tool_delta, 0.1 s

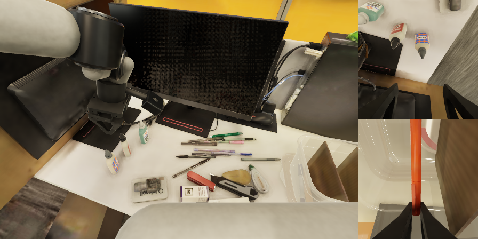R 536 431 260, 5 95 31, -97 -3 25, 9. L -164 319 299, -26 97 1, -3 0 -100, 55. Base. Camera 538, 0 72 69, 100 0 0

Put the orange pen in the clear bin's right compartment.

R505500509500501500495 L500500500500500500501
